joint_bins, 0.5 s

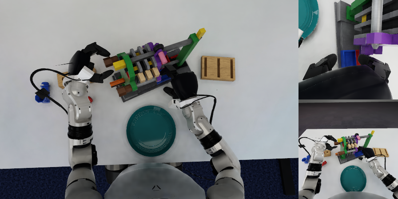R joints -15 -28 36 1 -35 16 -16, 350 -51 55, 36 58 -73, 77 26 58, 46, tips -14 53 126, -16 109 124, -48 41 56. L joints -25 17 2 0 26 34 -22, 388 132 139, 26 -78 -56, 96 17 21, 42, tips 11 51 125, 12 102 132, 47 35 55. Camera 155 15 692, 20 -1 -98, -3 -100 1

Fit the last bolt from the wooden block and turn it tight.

128 128 128 128 128 128 128 137 128 128 128 128 128 128 128 128 128 88 137 124 160 128 197 82 129 128 128 128 128 128 128 128 128 128
